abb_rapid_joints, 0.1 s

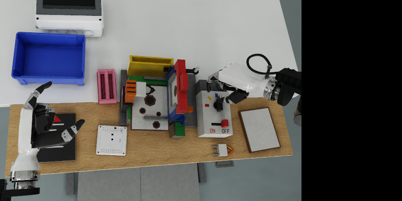R joints 63 -41 -2 98 -75 3 -19, 370 -100 128, -48 54 -69, 71 70 6, 30, tips -112 113 151, -125 168 165, -106 114 121, -122 112 104, -143 110 95. L joints 25 35 -59 -97 48 27 -40, 316 287 221, 57 -76 31, 79 62 5, 96, tips 45 84 183, 45 208 189, 52 125 145, 71 129 131, 93 133 126. Camera 153 203 774, 29 -17 -94, -4 -98 17
T_ROB_R: MoveAbsJ [63.2,-41.5,-1.6,97.7,-74.9,3.4,-18.9], vmax, fine, tool0;
T_ROB_R: g_MoveTo 30.5;
T_ROB_R: Set_thumb [-111.7,113.5,151.5];
T_ROB_R: Set_index [-124.7,167.8,165.3];
T_ROB_R: Set_middle [-106.3,114.1,121.0];
T_ROB_R: Set_ring [-122.1,112.1,104.2];
T_ROB_R: Set_little [-143.5,110.1,95.4];
T_ROB_L: MoveAbsJ [24.9,35.3,-59.4,-96.8,47.8,27.4,-40.5], vmax, fine, tool0;
T_ROB_L: g_MoveTo 96.0;
T_ROB_L: Set_thumb [44.6,84.1,182.8];
T_ROB_L: Set_index [44.8,208.2,189.3];
T_ROB_L: Set_middle [52.3,124.7,144.6];
T_ROB_L: Set_ring [70.6,129.5,131.2];
T_ROB_L: Set_little [92.7,133.2,125.8];

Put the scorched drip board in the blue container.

T_ROB_R: MoveAbsJ [61.5,-42.6,1.0,100.8,-66.3,3.0,-20.2], vmax, fine, tool0;
T_ROB_R: g_MoveTo 36.2;
T_ROB_R: Set_thumb [-111.6,113.7,151.4];
T_ROB_R: Set_index [-124.6,167.5,165.3];
